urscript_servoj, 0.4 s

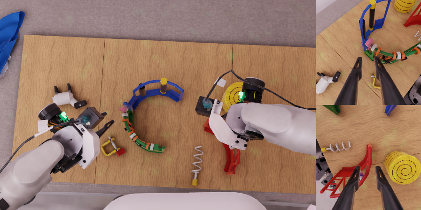R joints -99 -46 121 -13 84 6 36, 263 -107 147, 8 32 -94, 94 -34 -3, 22. L joints -35 65 -55 -25 -59 0 28, 271 127 169, 50 -58 -64, -76 -65 0, 19. Camera 141 26 1058, 18 0 -98, -3 -100 0
servoj([-1.7219, -0.7959, 2.1167, -0.2308, 1.4578, 0.1128, 0.6251]) # right
rq_move(122) # right
servoj([-0.6093, 1.1317, -0.9579, -0.4340, -1.0245, -0.0064, 0.4848]) # left
rq_move(140) # left

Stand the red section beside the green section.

servoj([-1.7204, -0.7309, 2.1177, -0.1902, 1.4740, 0.0900, 0.6705]) # right
rq_move(116) # right
rq_move(141) # left
